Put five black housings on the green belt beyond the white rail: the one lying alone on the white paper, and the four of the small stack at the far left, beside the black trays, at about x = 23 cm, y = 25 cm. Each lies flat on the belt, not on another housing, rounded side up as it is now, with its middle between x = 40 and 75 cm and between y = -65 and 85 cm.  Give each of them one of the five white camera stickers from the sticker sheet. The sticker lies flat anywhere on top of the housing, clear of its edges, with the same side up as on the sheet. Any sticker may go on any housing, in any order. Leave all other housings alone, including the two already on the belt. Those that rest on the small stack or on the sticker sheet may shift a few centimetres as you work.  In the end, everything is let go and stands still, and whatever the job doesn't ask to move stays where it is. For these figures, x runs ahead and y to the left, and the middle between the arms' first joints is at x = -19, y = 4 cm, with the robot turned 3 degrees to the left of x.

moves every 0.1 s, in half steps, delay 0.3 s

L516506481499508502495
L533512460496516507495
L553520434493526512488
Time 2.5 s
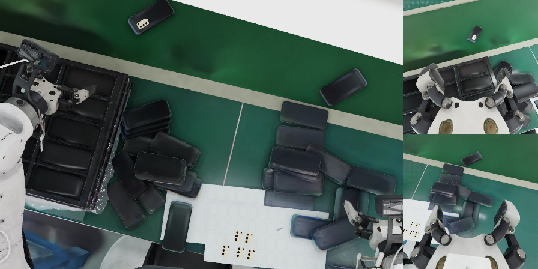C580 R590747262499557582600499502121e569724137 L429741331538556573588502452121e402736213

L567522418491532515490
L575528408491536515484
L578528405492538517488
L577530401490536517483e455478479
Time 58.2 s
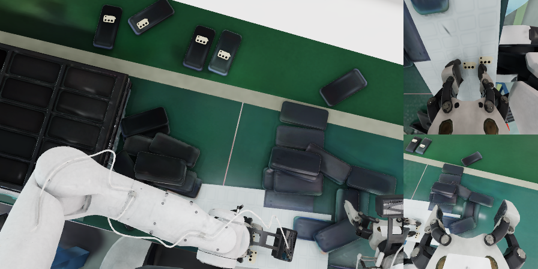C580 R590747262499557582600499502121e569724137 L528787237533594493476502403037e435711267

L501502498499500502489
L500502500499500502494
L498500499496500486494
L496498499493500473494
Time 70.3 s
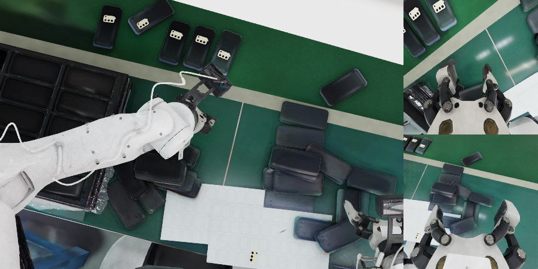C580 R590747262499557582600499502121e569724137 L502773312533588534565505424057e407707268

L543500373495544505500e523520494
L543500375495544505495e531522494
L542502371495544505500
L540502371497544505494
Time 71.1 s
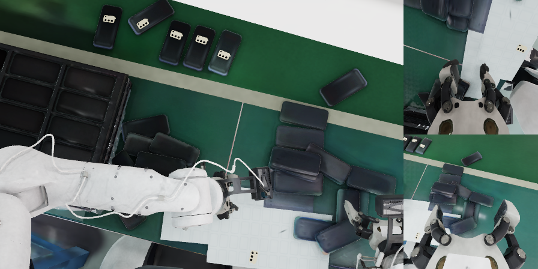C580 R590747262499557582600499502121e569724137 L518773261539592505507503400045e417711267

L532536394500522506495
L522534420500514506495
L514526443499508504500
L507514473
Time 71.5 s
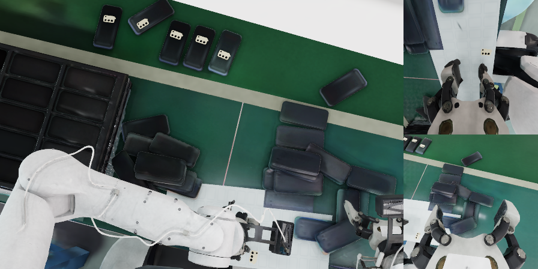C580 R590747262499557582600499502121e569724137 L526776237536593495482502402038e429714266

L501506489e509494504
Le506492507
hold
hold
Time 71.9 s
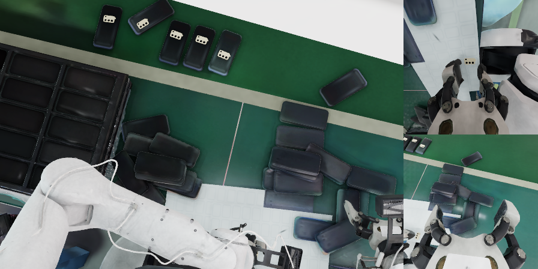C580 R590747262499557582600499502121e569724137 L529780227533594493477501403035e436716262

hold
L503516497
L507530496
L503530495
L501524496
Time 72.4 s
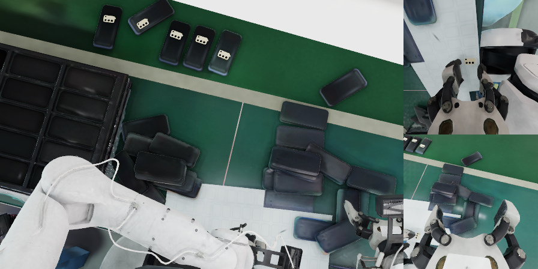C580 R590747262499557582600499502121e569724137 L529781227533594493477501403035e437716263

L499516498
L499512498
L499506498
L499504498e506492507
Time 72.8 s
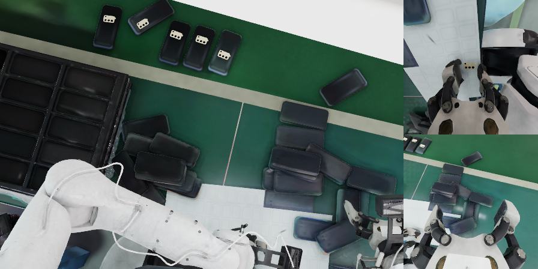C580 R590747262499557582600499502121e569724137 L530786227533594493477501403035e438717262

L499504498500500500486e506492507
L498504501501500502486
L496504499501500502491
L496504501501500502494
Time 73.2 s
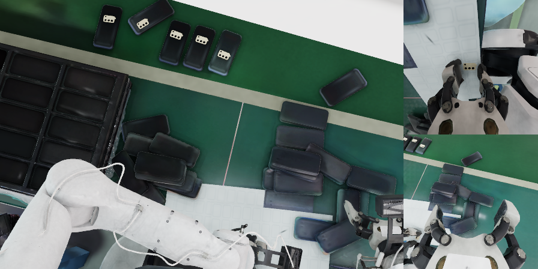C580 R590747262499557582600499502121e569724137 L531787227534594493477501403032e438717262

L496504499501500502494
L496504501501500502494
L496502501500500500504
L496502501
L494500500497500488500
L492498500495500474500
L489496499493500467500
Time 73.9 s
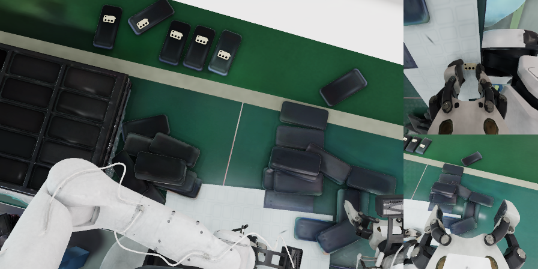C580 R590747262499557582600499502121e569724137 L531787227534594493477501403027e437716262

L489496497491500465500
L489494497489500466500
L489494497491500465500
L491494498495500481500
